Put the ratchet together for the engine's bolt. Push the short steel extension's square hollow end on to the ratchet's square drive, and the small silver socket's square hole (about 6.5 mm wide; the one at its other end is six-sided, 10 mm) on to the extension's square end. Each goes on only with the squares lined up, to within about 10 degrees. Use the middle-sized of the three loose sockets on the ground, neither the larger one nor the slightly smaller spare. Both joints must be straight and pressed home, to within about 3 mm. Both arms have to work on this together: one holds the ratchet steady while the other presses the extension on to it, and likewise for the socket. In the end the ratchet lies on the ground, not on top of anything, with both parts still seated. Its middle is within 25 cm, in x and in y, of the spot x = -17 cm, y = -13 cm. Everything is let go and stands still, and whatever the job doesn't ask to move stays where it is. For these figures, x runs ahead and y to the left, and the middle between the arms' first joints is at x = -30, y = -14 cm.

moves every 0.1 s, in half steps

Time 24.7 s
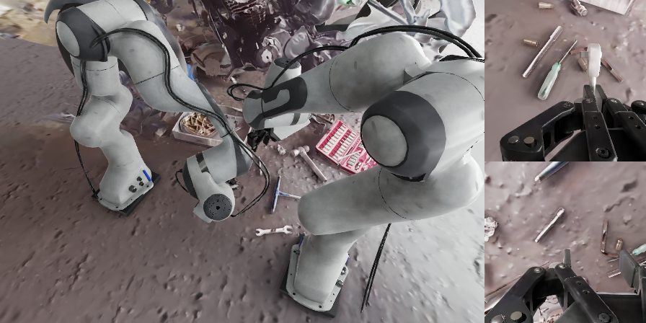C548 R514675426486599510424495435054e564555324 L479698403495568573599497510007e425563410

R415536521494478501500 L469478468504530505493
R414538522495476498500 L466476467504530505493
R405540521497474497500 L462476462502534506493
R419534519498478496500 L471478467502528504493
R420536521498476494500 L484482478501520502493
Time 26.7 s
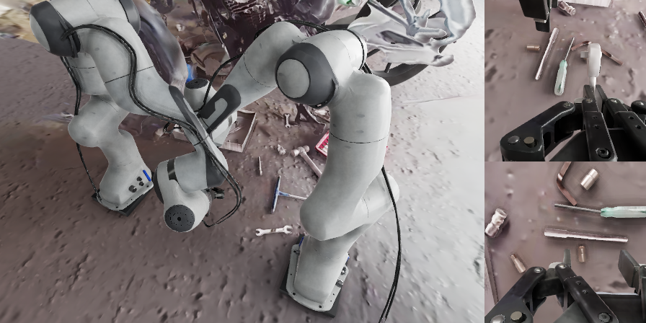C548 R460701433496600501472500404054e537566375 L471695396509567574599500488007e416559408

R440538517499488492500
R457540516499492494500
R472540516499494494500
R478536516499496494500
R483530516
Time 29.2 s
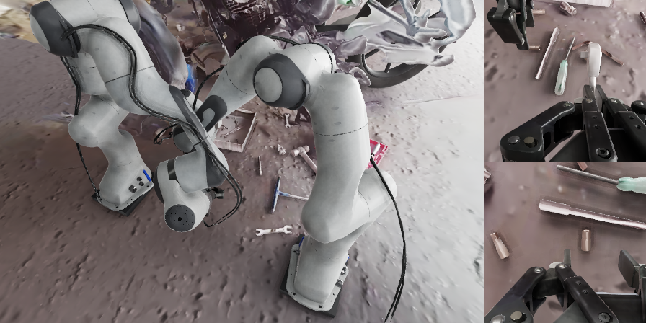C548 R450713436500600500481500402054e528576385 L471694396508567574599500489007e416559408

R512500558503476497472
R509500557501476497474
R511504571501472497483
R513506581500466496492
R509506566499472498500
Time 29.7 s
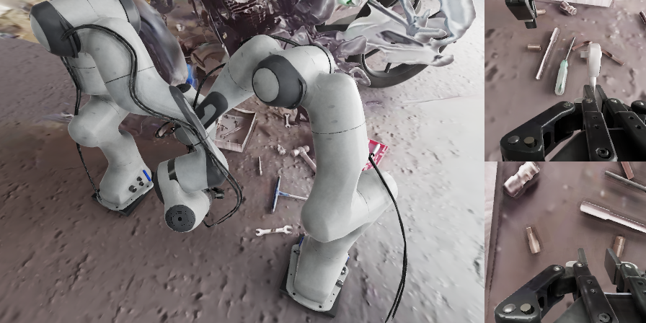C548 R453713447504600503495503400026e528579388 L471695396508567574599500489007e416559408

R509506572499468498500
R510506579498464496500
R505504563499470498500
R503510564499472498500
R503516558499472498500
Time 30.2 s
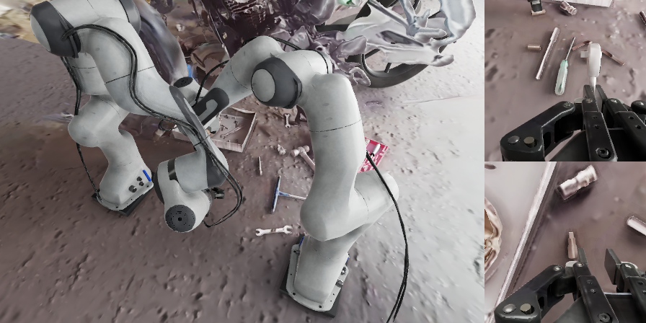C548 R456713459507600505512504401026e528583393 L471695396508567574599500489007e416559408

R502516545497476499500
R498526531498484501500
R496532517499490503500
R495528509499494503500
R493528505497494503500
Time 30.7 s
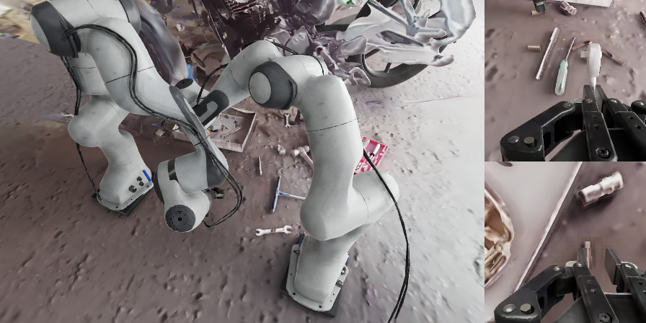C548 R457718463508600505519503402026e527588396 L471695396508567574599500489007e416559408

R492524506500496504500
R492522506500496504500
R492516506500496504500
R490514507501496506500
R490514507501496506500
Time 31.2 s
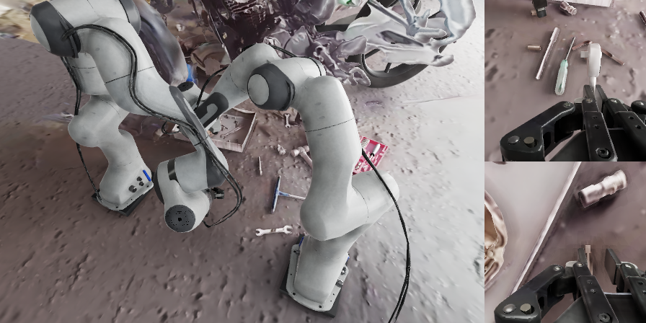C548 R457721463509600504519502402026e527590398 L471695396508567574599500489007e416559408

R490516507501496506500
R490518507502496506500
R490514507502496506500
R490510507502496506500
R490506507502496506500
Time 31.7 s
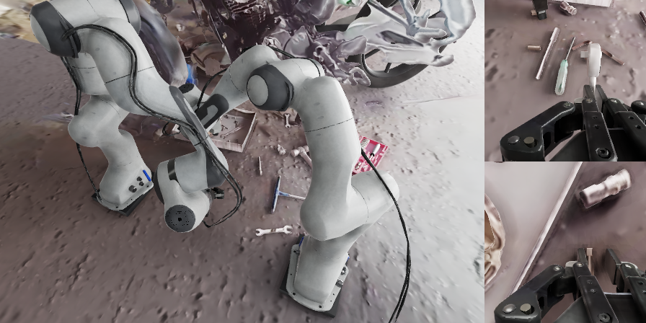C548 R457723463509600504519502402026e527591398 L471695396508567574599500489007e416559408

R490506507501496506500
R489506505501496506500
R489506505501496506500
R493506503
R496506502
R496506502
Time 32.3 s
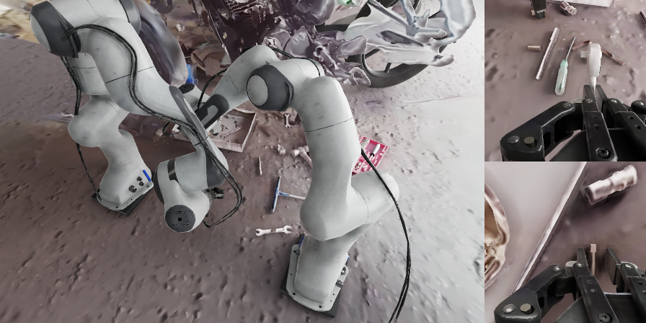C548 R456723464507600505521504402026e526591398 L471695396508567574599500489007e416559408

R497506499
R499506498
R499506498
R499506498
R501506497
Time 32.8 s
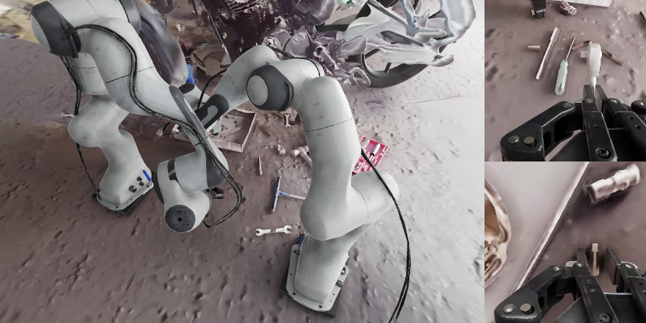C548 R455723464506600505521504402026e526591398 L471695396508567574599500489007e416559408

R501506497
R501506497
R501506497
R501506497
R500506496
R500504496
R501502497
R501502497498502501474
R501502497498502501474
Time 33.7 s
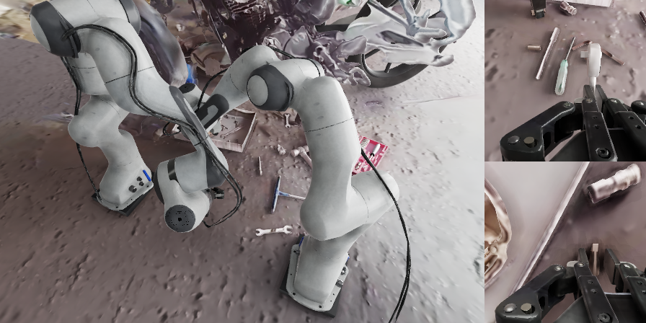C548 R455723465506600505521504402019e527591398 L471695396508567574599500489007e416559408

R501502497498502501476
R502502495500500500485
R502502495500500500488
R502502495500500500488
R502502495499500498488
R502502495
R500502496
R502502495
R500502496
R500502496
R502502495
R502502495
R502502495
R502502495
R502502495
R502502495
R502502495
R502502495
R500502496
R502502495
R502502495
R502502495
R504462489500504500490
R506424484500508500490
R511416476502524499490
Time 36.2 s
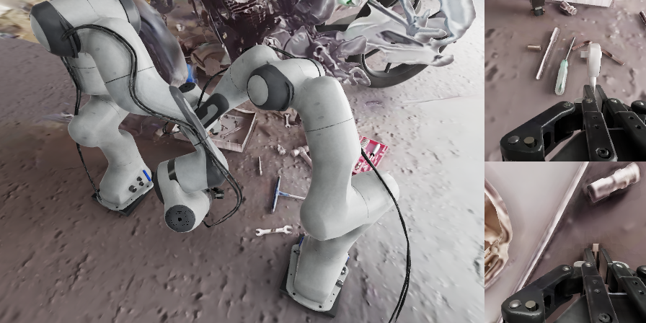C548 R455721465505600505519504402011e527590398 L471695396508567574599500489007e416559408

R515412465506540498490
R526422450507550495490
R530434439508556494490
R533442436508558494490
R536444437510560493490
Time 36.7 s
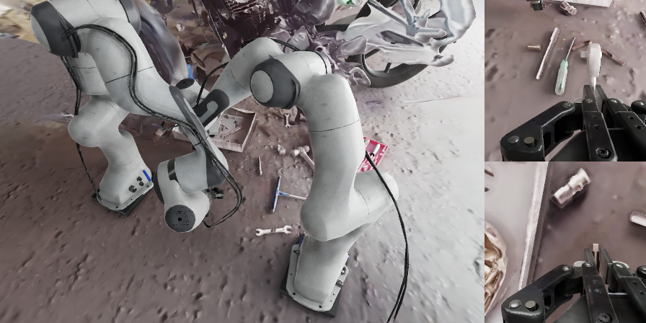C548 R456715459506600506489506401011e528583393 L471695396508567574599500489007e416559408

R536444441511560495490
R535442444514560496490
R535442444514560496490
R535442444514560496490
R534444442512560497490
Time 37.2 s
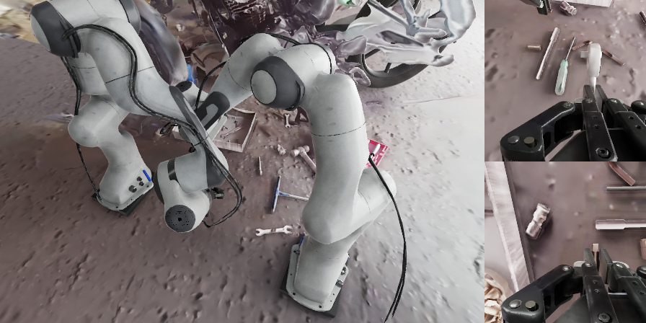C548 R460711451511599508454512412011e528577385 L471695396508567574599500489007e416559408

R535444444513560499490
R535444444513560499490
R535444444512560497490
R533444445512560497490
R533446445511560495490
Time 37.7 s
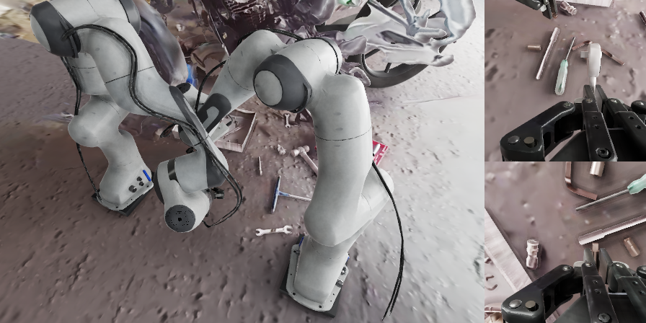C548 R462707444513599509426516434011e528572379 L471695396508567574599500489007e416559408

R533448449504560489490
R530450452498558486490
R526452458493558483490
R521454467492558482490
R516454471492558482490
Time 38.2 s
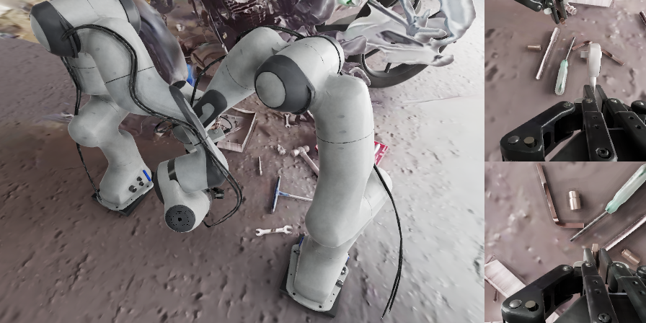C548 R466705437521598501410519460011e528570376 L471695396508567574599500489007e416559408

R512458473492558482490
R508462473492558482490
R506466473491558480490
R504468474489558481490
R504468474489558481490
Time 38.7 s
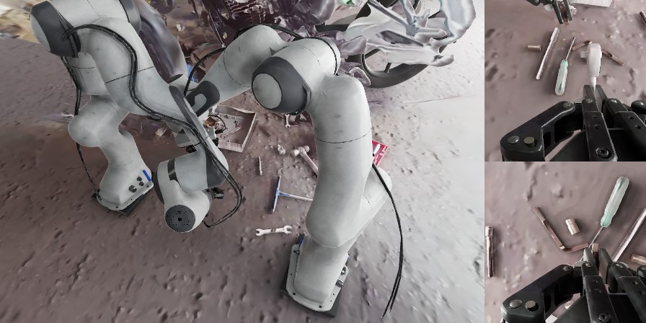C548 R468701432527595484404526495011e527572377 L471695396508567574599500489007e416559408

R504468474489556481490
R504466474489556481490
R503466472489556481490
R503464472489558481490
R504462474489558479490
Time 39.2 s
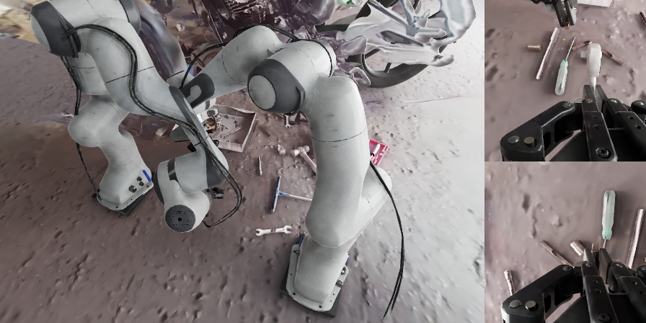C548 R469700428527591469409534523011e525574379 L471695396508567574599500489007e416559408

R505460476489558479490
R505458476487556480490
R506458478488556481490
R505458481483556481490
R505456481481556480490
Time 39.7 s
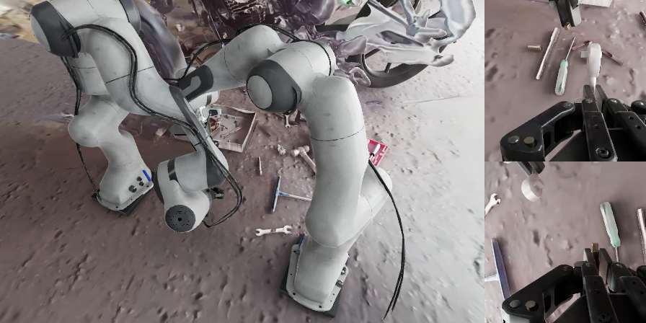C548 R470697425521586453427546551011e526576382 L471695396508567574599500489007e416559408

R506456482477554482490
R504456485477554482490
R504456485475554482490
R504454485474554481490
R503452486474552481490
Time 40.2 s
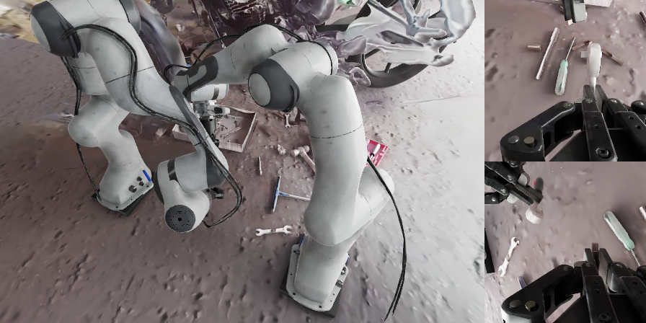C548 R471694423508577436452559565011e527578386 L471695396508567574599500489007e416559408

R503450486474552481490
R500448485472552481490
R502448484473552483490
R502448484473550483490
R506450482473550483490
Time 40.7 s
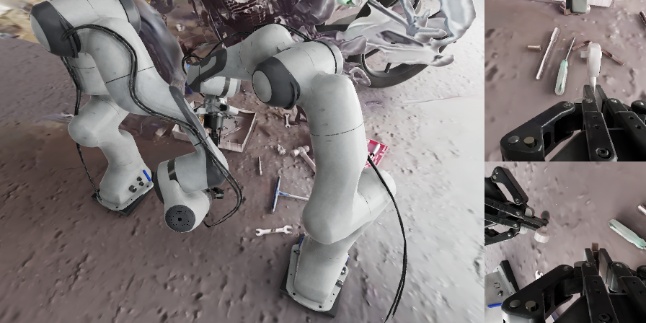C548 R470691423493568427476570568011e530579389 L471695396508567574599500489007e416559408

R506454478471550482490
R508456473471552482490
R508464462477538486490
R507468456483526490490
R505470452488516492490
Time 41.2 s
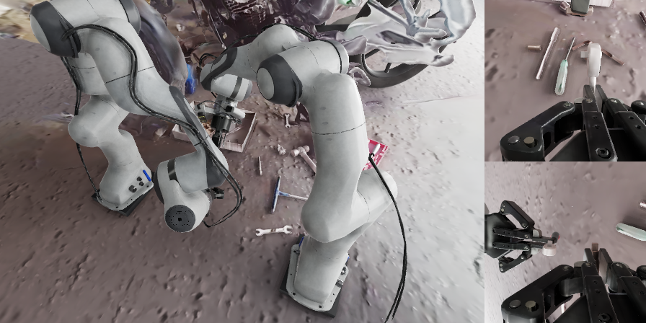C548 R471691422476558422500580560011e533579391 L471695396508567574599500489007e416559408

R502470454492510492490
R501468456495508493490
R502468458496508495490
R500470459498508494490
R500470459498508494490
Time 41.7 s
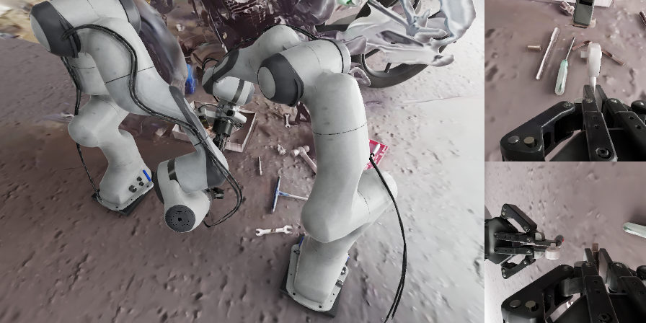C548 R471692418473557422503581558011e534578390 L471695396508567574599500489007e416559408

R499468463498506494490
R499464468498504494490
R497462473
R496462476
R497464477
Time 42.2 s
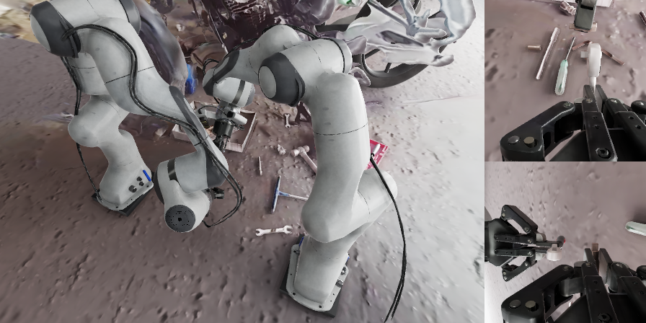C548 R471692417473556422505582557011e534577389 L471695396508567574599500489007e416559408

R499464477
R499466478
R500474485
R501482491
R502494495
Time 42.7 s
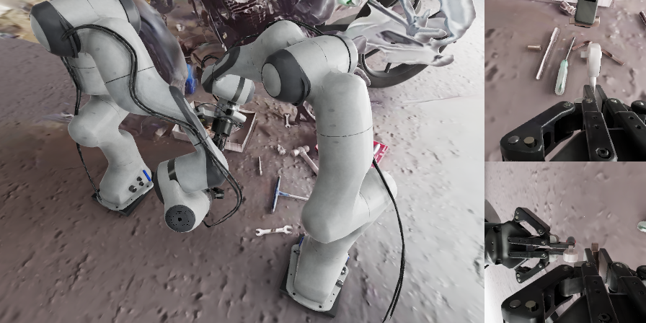C548 R471688414473557423507581558011e535573386 L471695396508567574599500489007e416559408

hold
R501506502
R500504504
R498504505
R498504505
R498504505
R498504505
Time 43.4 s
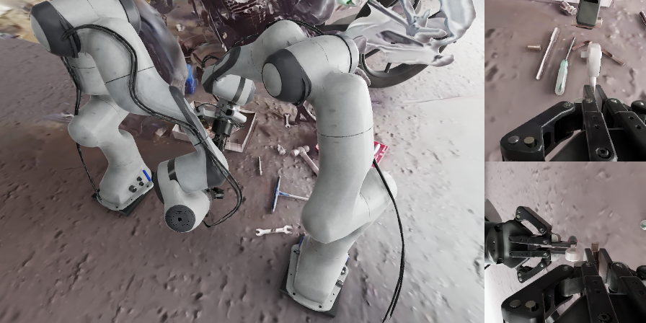C548 R471688413473557422507582557011e535573386 L471695396508567574599500489007e416559408

R498502505
R499502507
R499500507
R500498504
hold
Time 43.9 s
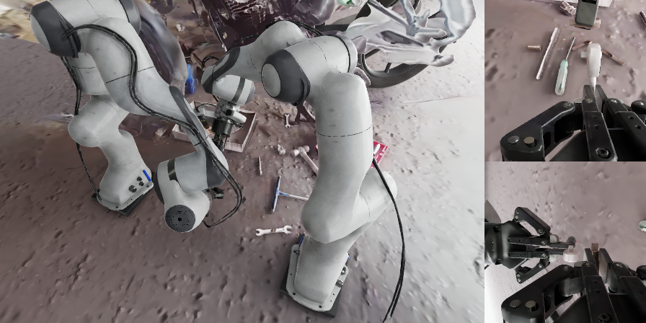C548 R471688414473556422507582557011e535574386 L471695396508567574599500489007e416559408

hold
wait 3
R481500486
R464500476503498501490
R460500474
R459502470
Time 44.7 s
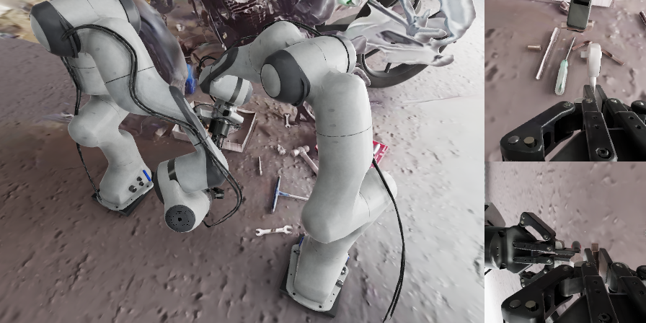C548 R468687412473555421505583556011e534574386 L471695396508567574599500489007e416559408

R461506471
R465506474
R472508475505502496490
R481508482505502496490
R489510481505504496490
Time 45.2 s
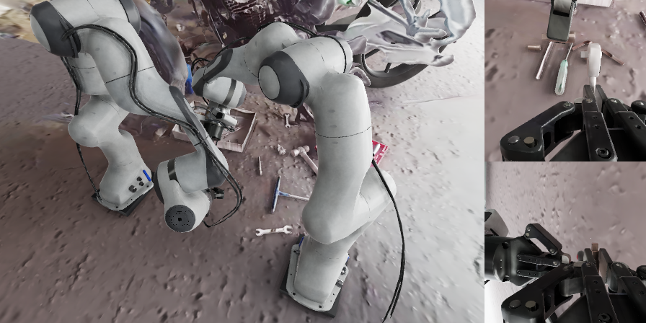C548 R463687408474555421503583556011e533574385 L471695396508567574599500489007e416559408

R496510480505504496490
R499510477505504496490
R502510473505504496490
R502508473505504496490
R501506478505504496490
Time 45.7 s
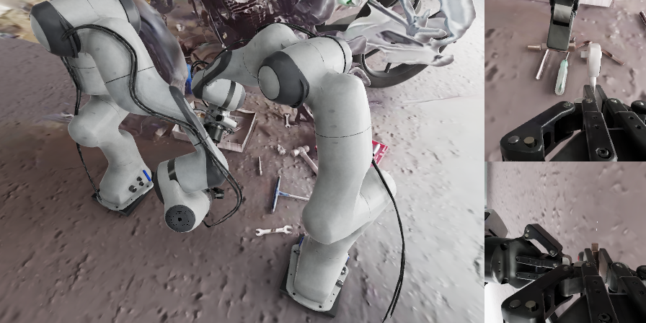C548 R463688406474555420503583556011e533574385 L471695396508567574599500489007e416559408

R501504482507504497490
R500502485507504497490
R501500487507504497490
R501498487507504497490
R501498487507504497490
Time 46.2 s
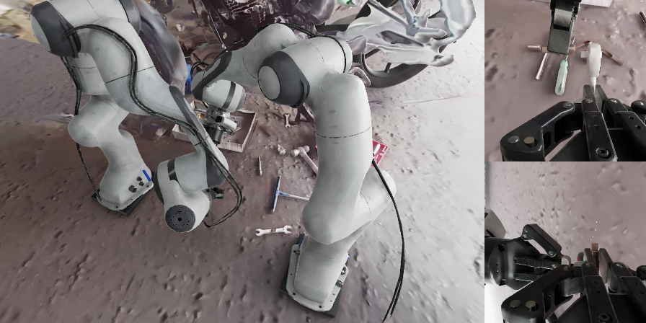C548 R463689405474555421504582557011e533573384 L471695396508567574599500489007e416559408

R501498487506504498490
R502496488
R502498495
hold
hold
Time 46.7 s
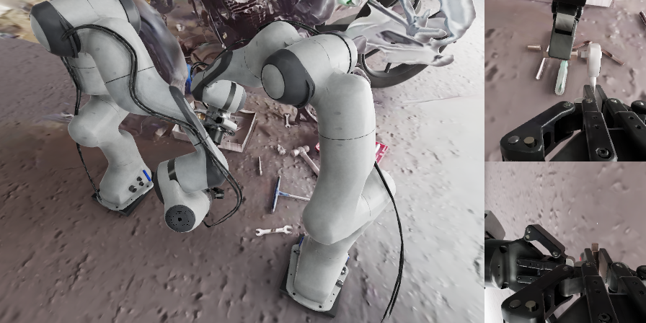C548 R463688403474558423505581559011e534571381 L471695396508567574599500489007e416559408

R499504503
R499502503
R499502503
R500502504
R500502504
R500502504
R500502504
R502502504
R505500502
R507500501
R509500501
R508498499
R509496496
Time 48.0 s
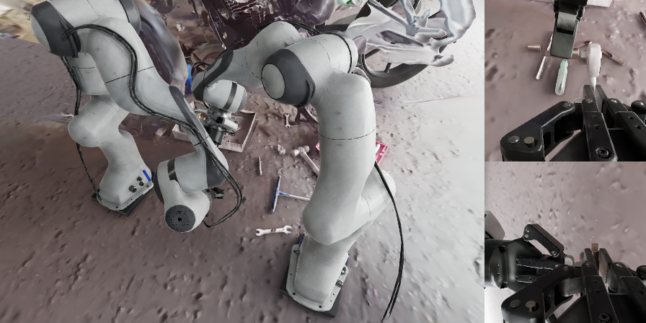C548 R463688404473558423506581558011e534571381 L471695396508567574599500489007e416559408

R509498496
R508498499
R510500498
R510502498
R510502493
R509500492
R510500493
R511498495
R514500496
R518500497
R520500496
R522500495
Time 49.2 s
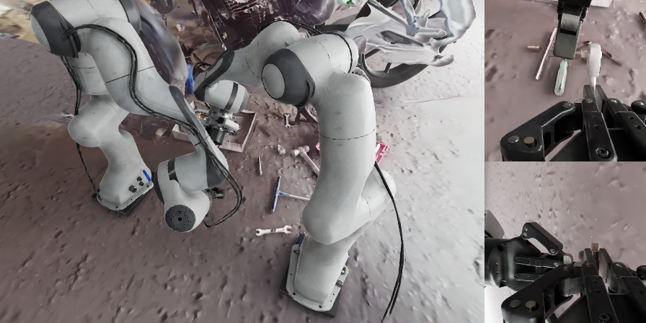C548 R464689404473557423507581558011e534571382 L471695396508566574599500489007e416559408

R522500495
R520500496
R519500494
R519500494
R519500494
R519500494
R519498494
R517498495
R517498495
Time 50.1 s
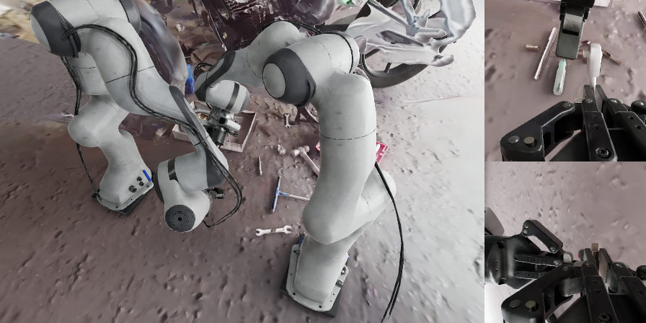C548 R465689404472557423505581558011e535571382 L472695396509567574599500488007e416559408

R514498496 L496500500
R512500497 L496500500
R506500499 L496500500
L494502501
L494502501
L494502501
R498502501 L494502501
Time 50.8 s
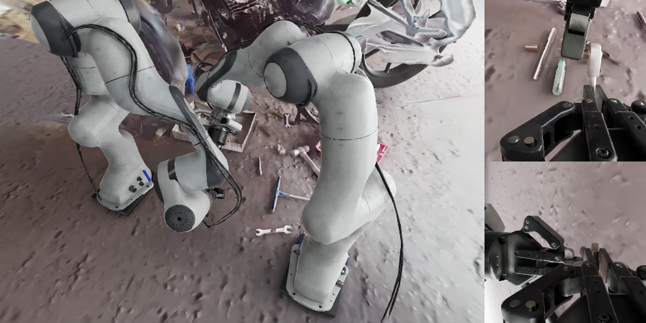C548 R467688403473557422505581558011e535570381 L472694396509567574599500488007e416559408

R498502501499498498528 L494502501
R498502501501498497528 L494502501
R498502501499498498528 L494502501
R491498499500500500520
R486496502498502501512 L506500499
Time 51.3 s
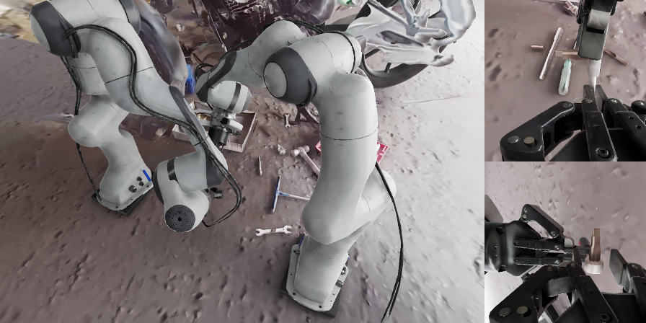C548 R469689403475558422505581558038e535570381 L470695396507567574599501490007e416559408

R484496503 L512498497
R484496503 L512498497
R484496503 L512498497
R484496503 L512498497
R486496502 L512498497
R487498501 L512498497
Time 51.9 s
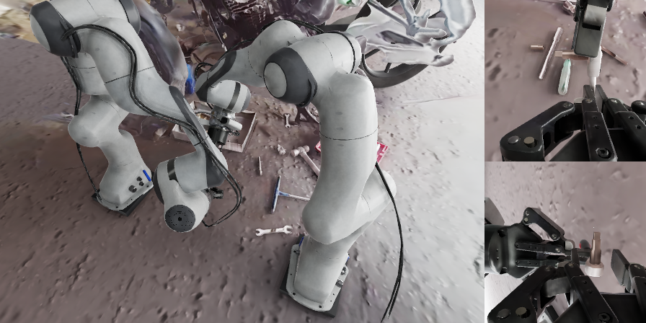C548 R467688403474558422505581558039e535570381 L470695396507567574599501490007e416559408

R491500499 L510498498
R496502500 L506500499
R505490526500500500515
R512476554501496502515
R517466571503496501513
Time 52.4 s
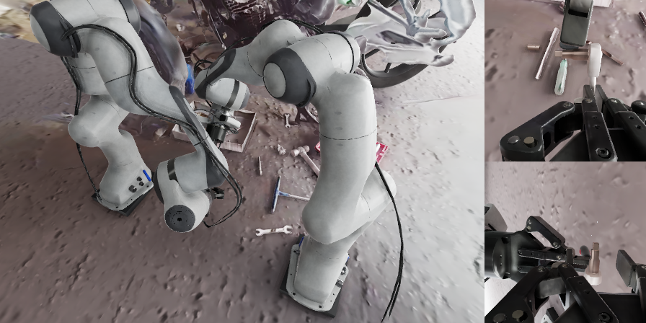C548 R466687405474557422505581558050e535570382 L471694396508567574599500489007e416559408

R527478567509480501500
R529496553515466500500
R527512536520452500500
R521524528520446502500
R517528525521442504500
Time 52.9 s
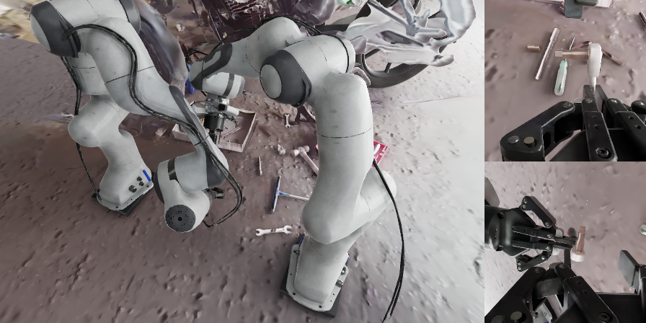C548 R469684414489564424492576565054e533573384 L471694396508566574599500489007e416559408

R516530528521440504500
R517530530521440504500
R518528532521440504500
R520528531522442506500
R518528532522442506500
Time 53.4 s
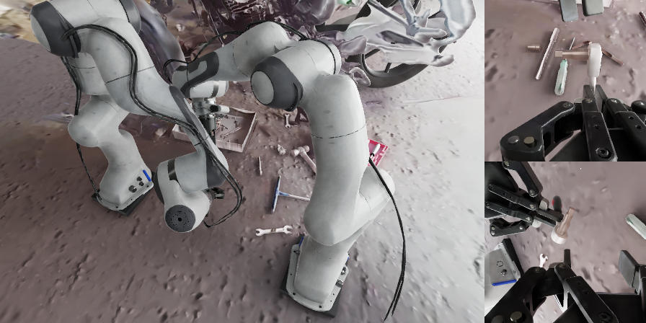C548 R471689417512573433467567567054e528576385 L471695396508566574599500489007e416559408

R516528532521442508500
R513528531523442512500
R511528530520442515500
R512526528519440518500
R515526524517440519500
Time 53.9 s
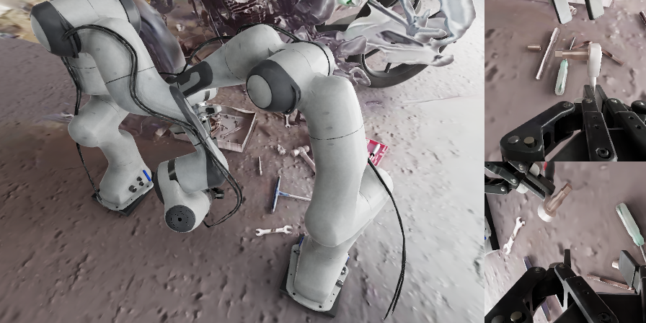C548 R472693421527581448442557558054e525576383 L471695396508566574599500489007e416559408

R517526519518440521500
R520524515518440521500
R523518512518440521500
R524512511518440521500
R525508509518440521500
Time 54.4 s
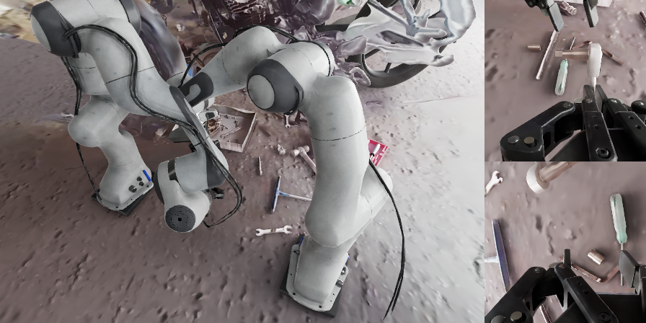C548 R472699425531587463421546542054e525575381 L471695396508566574599500489007e416559408

R525506509518440521500
R527506508518438521500
R527504506514438522500
R526502504510438524500
R528500503508438525500
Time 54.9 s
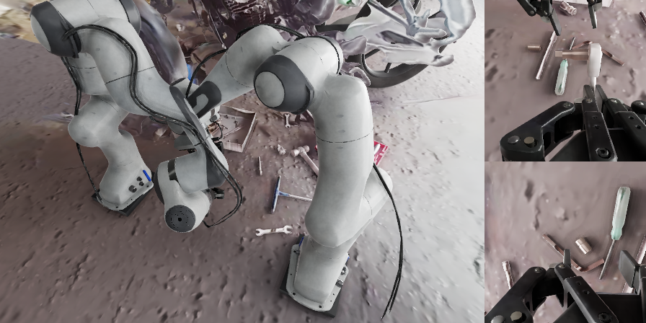C548 R472703427528594481406531513054e528570376 L471695396508566574599500489007e416559408

R528500505508438525500
R529498507508438523500
R529498507506438524500
R528498505506438524500
R528498505507438525500
